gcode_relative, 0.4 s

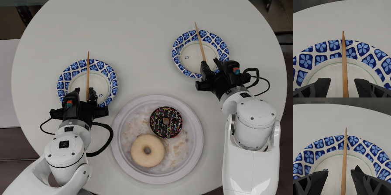R 535 -253 96, 90 4 -43, 3 -100 -3, 24. L 517 119 72, 88 -7 -47, -8 -100 0, 25. Camera 159 1 762, 40 -7 -91, -17 -99 0

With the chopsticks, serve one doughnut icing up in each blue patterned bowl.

T1 G91 G1 X21.9 Y-3.3 Z-13.2 A-1.1 B1.1 C-2.0 S23.8
T2 G91 G1 X-0.5 Y-0.6 Z0.2 A0.0 B0.0 C0.0 S23.9
